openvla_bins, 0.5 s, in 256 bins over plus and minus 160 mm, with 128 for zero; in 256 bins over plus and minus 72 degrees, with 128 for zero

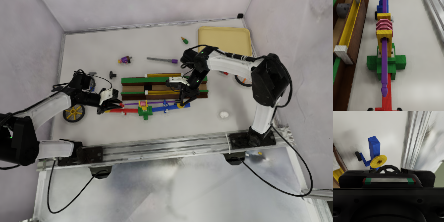R 71 -47 841, -45 74 51, 4 59 -81, 45. L -213 -27 838, 84 17 52, 4 93 -37, 20. Camera 885, -2 -36 -93

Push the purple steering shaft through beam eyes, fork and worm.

128 126 126 127 128 127 2 129 129 128 128 128 128 0
